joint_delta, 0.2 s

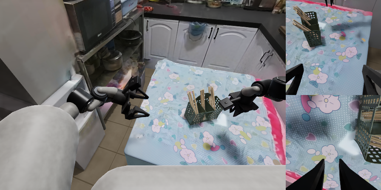R joints -16 72 -23 -105 -24 -2 -73, 467 -372 184, 0 0 -100, 97 25 0, 21. L joints 2 53 -12 -130 19 17 -64, 432 43 281, 0 -89 -45, -100 0 0, 89. Torso joints 610. Base. Camera 64 58 717, 70 0 -71, 0 -100 0

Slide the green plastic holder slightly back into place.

R504517501495510496509501 B500500500
